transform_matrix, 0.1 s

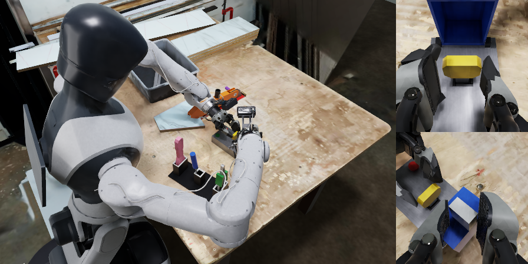R 553 -102 156, 53 69 -48, 82 -56 10, 27. L 535 -34 89, 24 -91 -35, -97 -25 1, 35. Camera -51 -719 1037, 35 59 -73, 86 -51 0
right matrix: 0.205 0.821 0.533 0.553 0.448 -0.562 0.695 -0.102 0.870 0.096 -0.483 0.156; gripper: 0.027
left matrix: 0.095 -0.967 0.236 0.535 -0.336 -0.255 -0.907 -0.034 0.937 0.007 -0.349 0.089; gripper: 0.035

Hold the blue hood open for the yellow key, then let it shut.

right matrix: 0.203 0.820 0.535 0.553 0.447 -0.564 0.694 -0.102 0.871 0.098 -0.481 0.157; gripper: 0.020
left matrix: 0.094 -0.967 0.236 0.534 -0.337 -0.254 -0.907 -0.033 0.937 0.005 -0.350 0.083; gripper: 0.000
